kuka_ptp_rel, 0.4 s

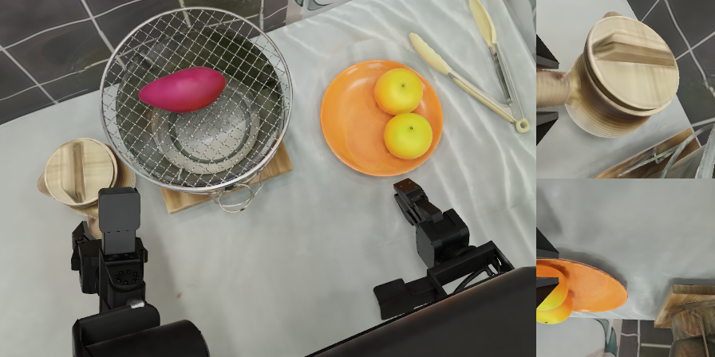R joints 23 -54 65 -133 54 67 -12, 204 -194 54, 83 5 -55, 55 3 84, 18. L joints 28 9 -15 -141 -35 74 -10, 304 253 72, 61 20 -77, -20 -90 -40, 41. Camera 165 44 841, 17 -6 -98, -34 -94 0

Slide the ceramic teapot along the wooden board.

R: GRIP(17.3)
L: PTP_REL {A1 2.28, A2 2.95, A3 1.38, A4 -1.98, A5 4.75, A6 -0.63, A7 2.31}
L: GRIP(15.2)
